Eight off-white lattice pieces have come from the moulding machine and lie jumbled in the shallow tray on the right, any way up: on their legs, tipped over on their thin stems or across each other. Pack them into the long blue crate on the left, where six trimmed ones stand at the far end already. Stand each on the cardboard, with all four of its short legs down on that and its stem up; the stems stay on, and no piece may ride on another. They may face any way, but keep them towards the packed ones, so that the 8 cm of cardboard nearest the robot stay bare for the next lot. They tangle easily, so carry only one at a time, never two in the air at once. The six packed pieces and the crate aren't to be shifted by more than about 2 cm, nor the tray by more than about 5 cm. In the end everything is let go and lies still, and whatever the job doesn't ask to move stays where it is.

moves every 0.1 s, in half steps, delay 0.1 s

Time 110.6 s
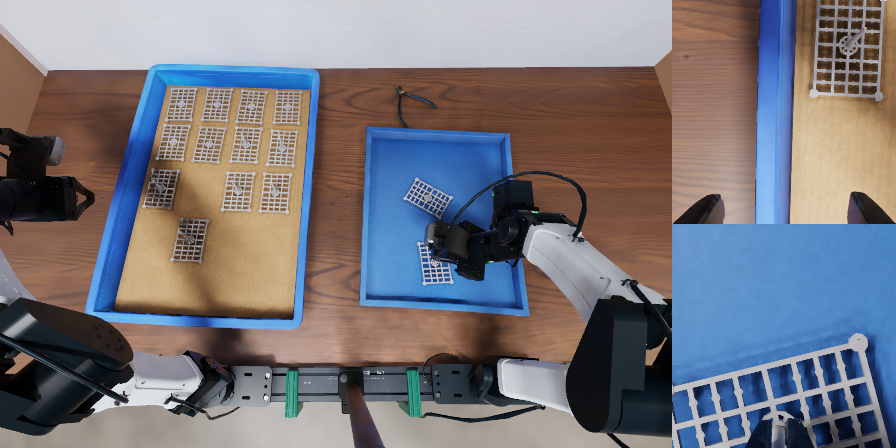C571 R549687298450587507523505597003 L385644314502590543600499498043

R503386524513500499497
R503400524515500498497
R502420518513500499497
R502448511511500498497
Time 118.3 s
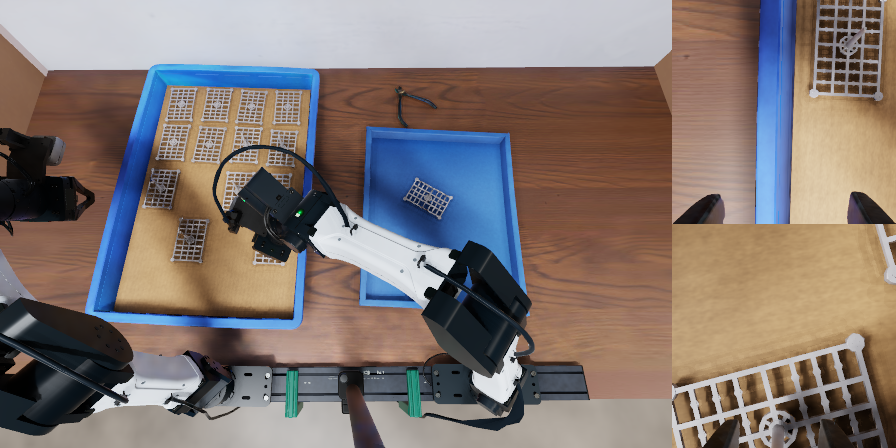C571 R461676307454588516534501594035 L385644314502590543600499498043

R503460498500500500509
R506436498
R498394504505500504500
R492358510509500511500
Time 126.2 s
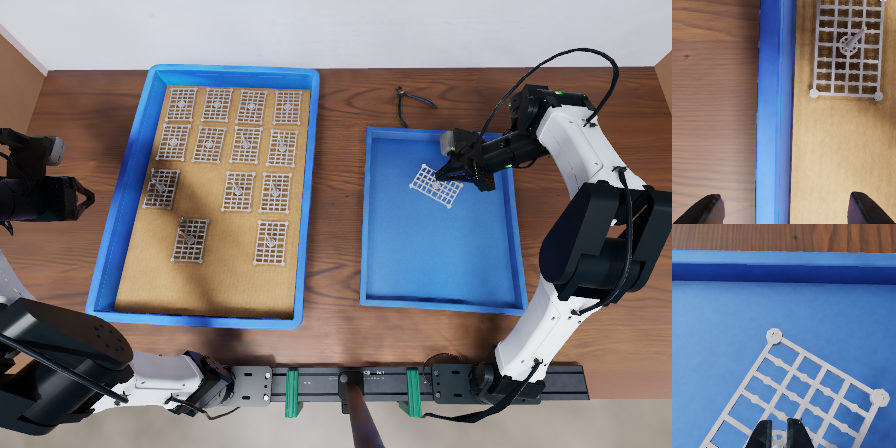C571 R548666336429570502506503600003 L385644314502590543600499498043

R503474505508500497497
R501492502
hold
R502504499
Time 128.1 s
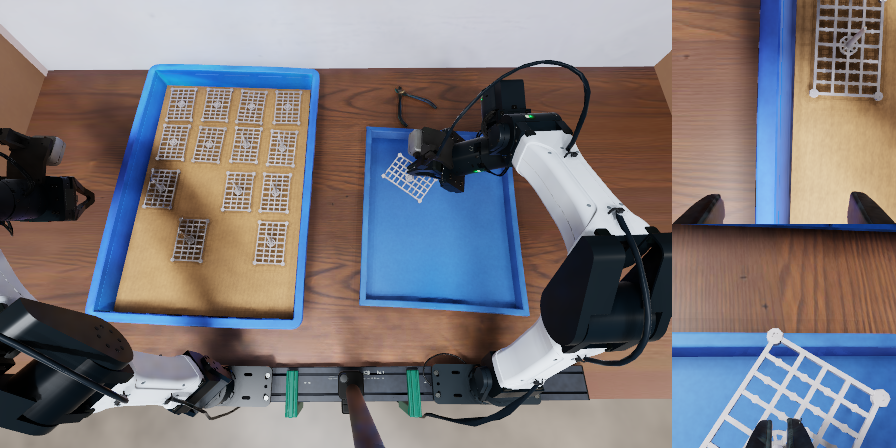C571 R529659334431570519515489598003 L385644314502590543600499498043

R367506447470564505497
R373510453471566502497
R379512458474570500497
R383512468480570498497
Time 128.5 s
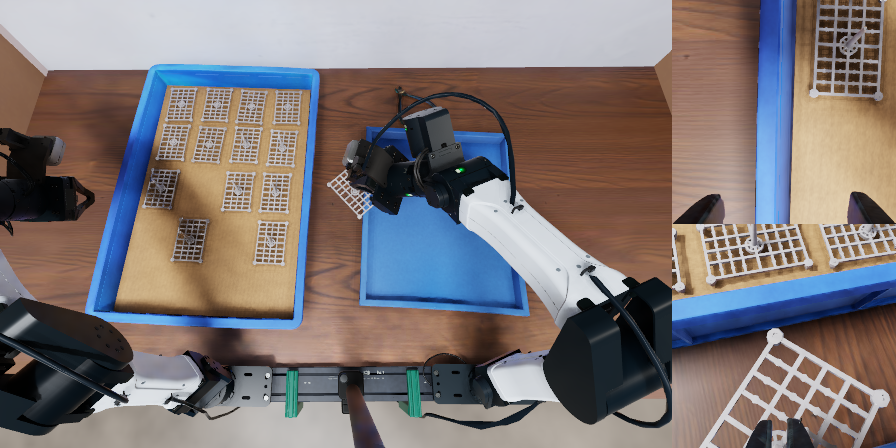C571 R498656324434569530538496593003 L385644314502590543600499498043

R386510473485572498497
R388506484489574498498
R379498496496574498497
R376496503499572498497
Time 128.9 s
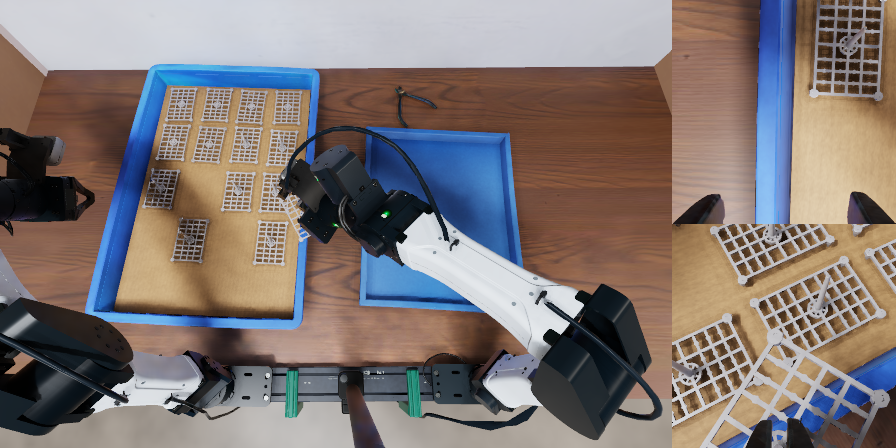C571 R477655315443572539557500582003 L385644314502590543600499498043

R378498502502572499497
R382498504503570501497
R383500503506568501497
R405510508508558505498
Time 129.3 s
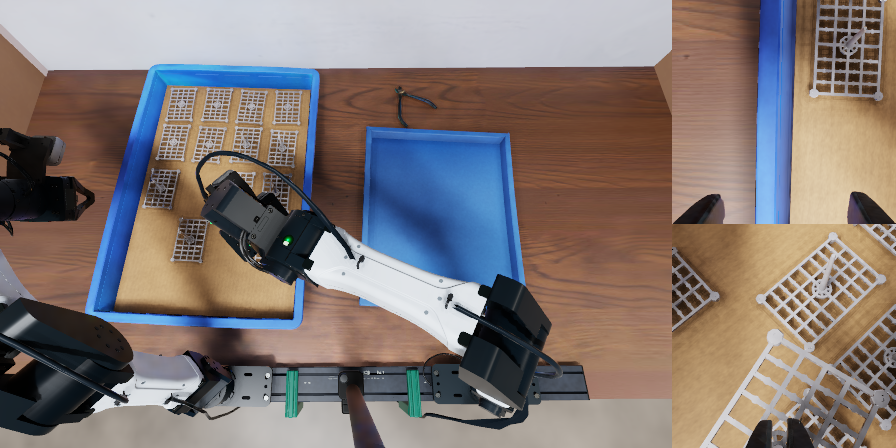C571 R451654309460576551578499562003 L385644314502590543600499498043

R425522512509548506497
R462532519508536502498
R483534522508526502497
R498526520507516500498
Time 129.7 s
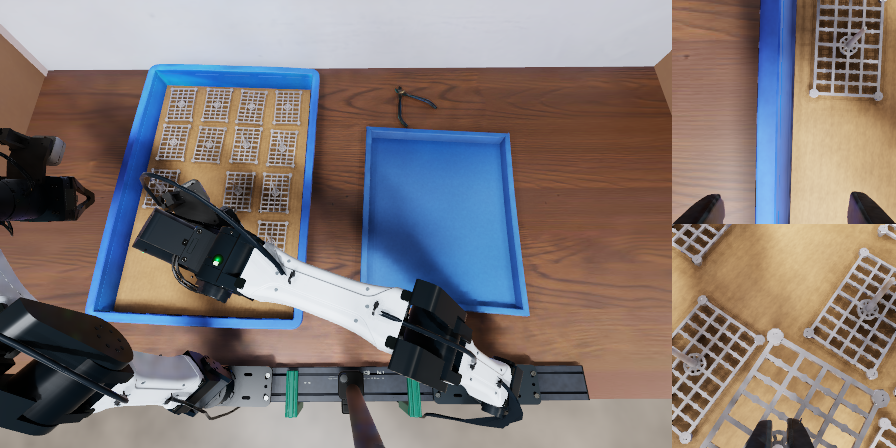C571 R440657308467574559588500548003 L385644314502590543600499498043

R502516518506510498497
R500514514505508497498
R501516513505506497497
R501516513505506497498
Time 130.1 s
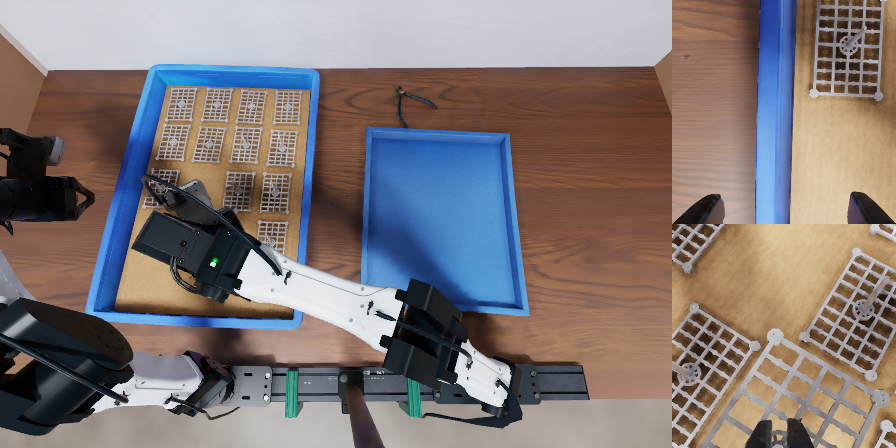C571 R440657309468573560589501546003 L385644314502590543600499498043

R503518512504506495497
R502518511504504495497
R498512508
R499502506
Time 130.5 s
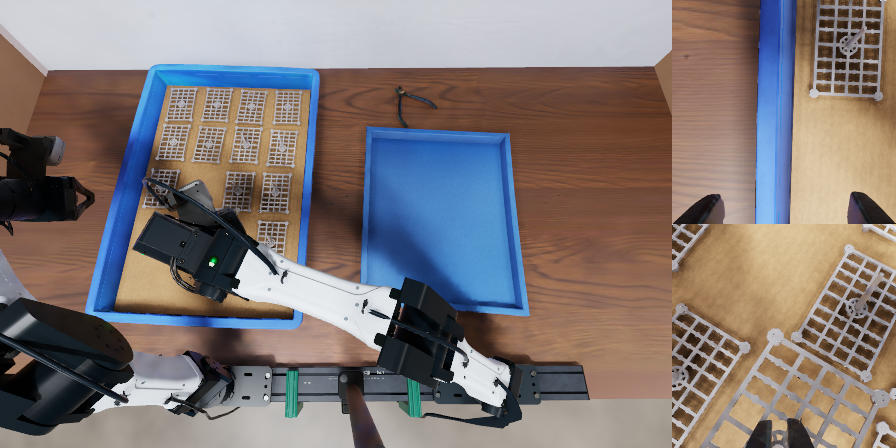C571 R441660310471573561590499544003 L385644314502590543600499498043

R498494504
R498492501
R498494501
R498496501
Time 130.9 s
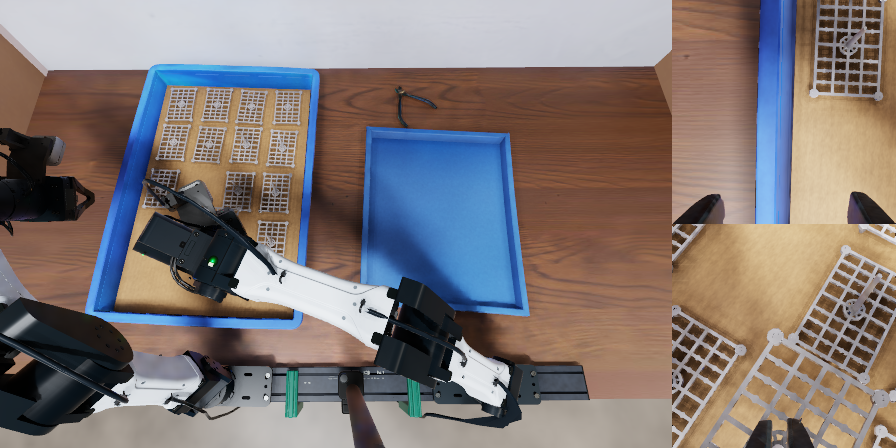C571 R441660310471573562590498544003 L385644314502590543600499498043

hold
hold
hold
R501508497
R501516494
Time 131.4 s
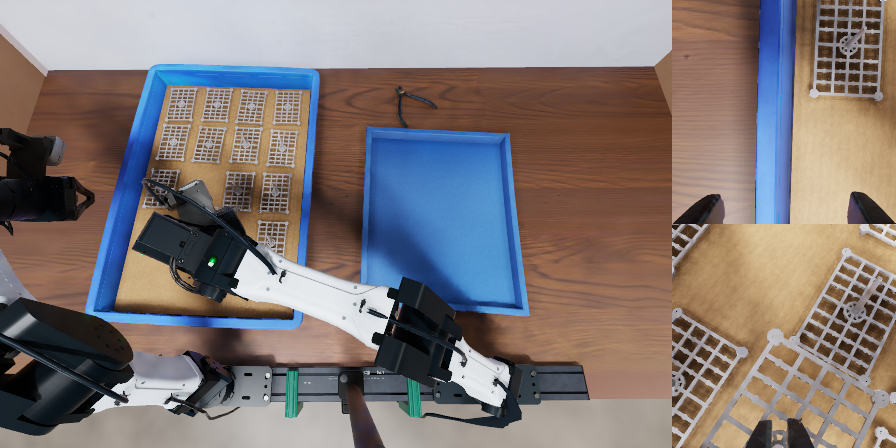C571 R440659310471572562590499544003 L385644314502590543600499498043

R505540492500498500498
R512566490
R519578485496498493498
R518568487496498493498
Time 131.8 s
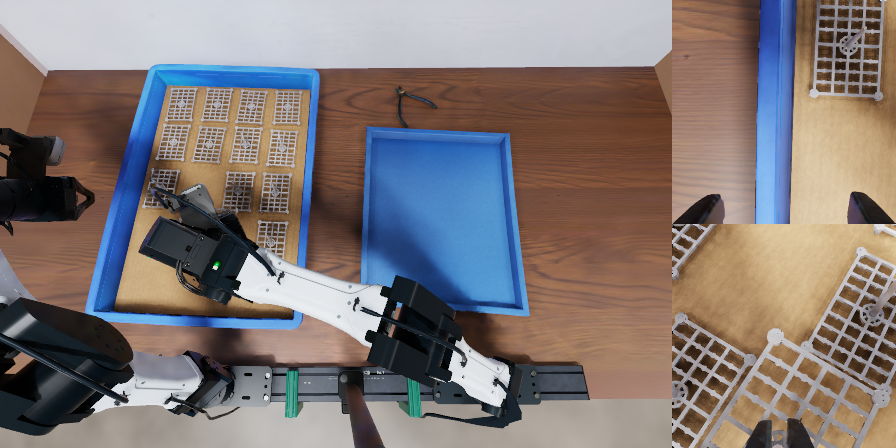C571 R439667311468571563590501544003 L385644314502590543600499498043

R515554486497498495498
R513550487497498495498
R513542487496498493498
R513536487496498493498
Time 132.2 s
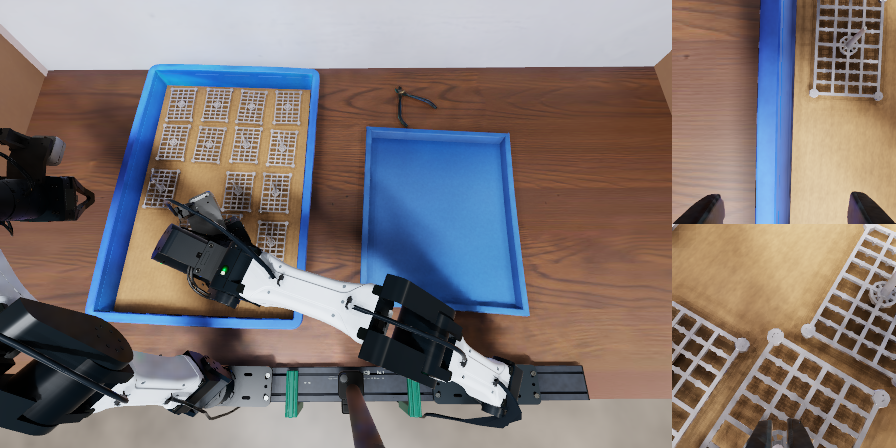C571 R439672311468570563590501544003 L385644314502590543600499498043

R513532487496498493498
R513532487496498493498
R513530487496498493498
R513528487496498493498
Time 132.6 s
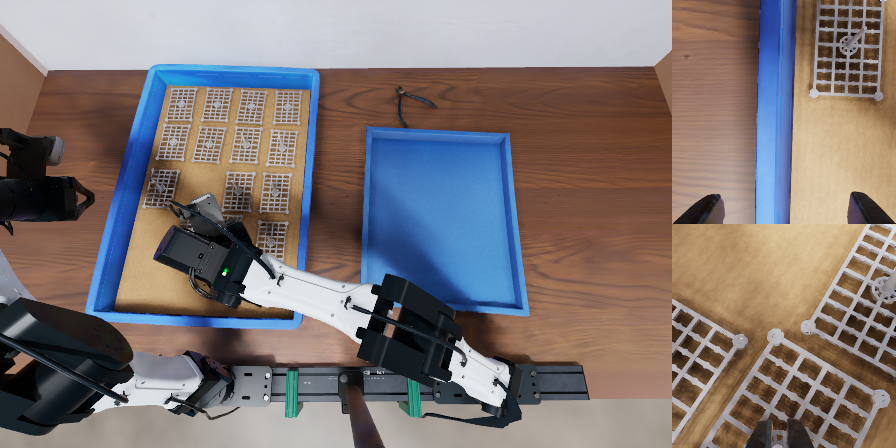C571 R439672311468570563590502544003 L385644314502590543600499498043

R513528487495498492498
R513526487496498493498
R510520489497498495498
R506514491
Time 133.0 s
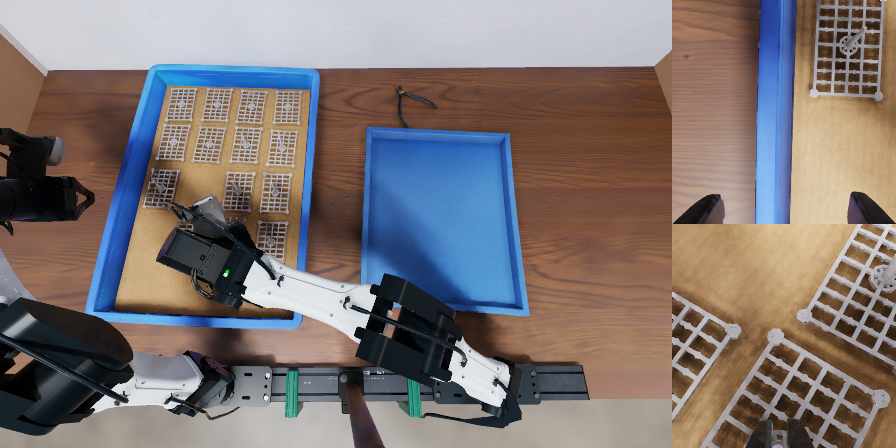C571 R441675310469572563590500544003 L385644314502590543600499498043

R500500496499498498523
R499498498500498500523
R499496498500498500516
hold
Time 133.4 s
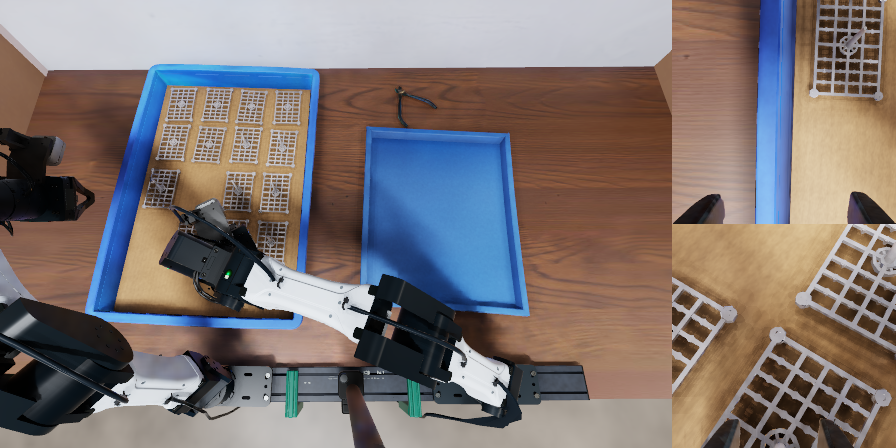C571 R441676309470572562590499545025 L385644314502590543600499498043

hold
hold
R502486499500500500519
R502476496500500500519
